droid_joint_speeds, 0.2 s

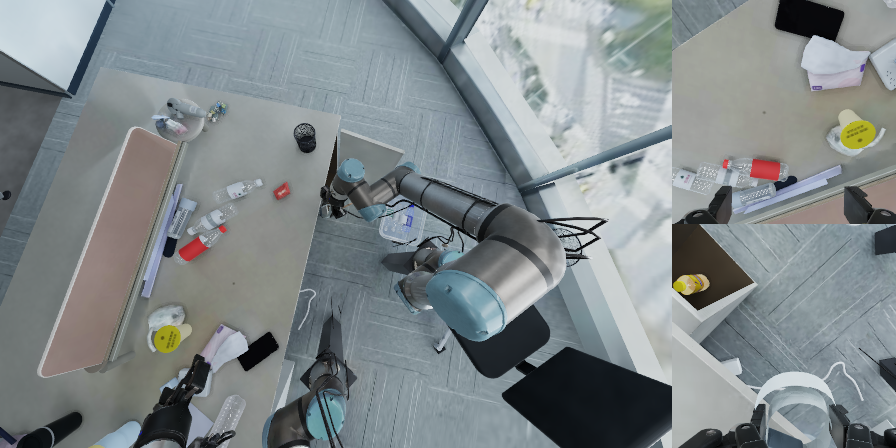R joints 79 -81 128 -137 -71 -90, 467 -175 52, 5 32 -95, -98 20 1, 54. L joints 73 -126 111 -102 -81 -16, 373 370 430, 48 1 -88, -3 100 0, 87. Camera 304 -52 994, 10 -11 -99, -72 -69 0

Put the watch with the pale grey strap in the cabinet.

[-0.11, -0.04, 0.11, -0.04, 0.01, -0.08, 0.85, 0.00, 0.00, 0.00, 0.00, 0.00, 0.00, 0.00]
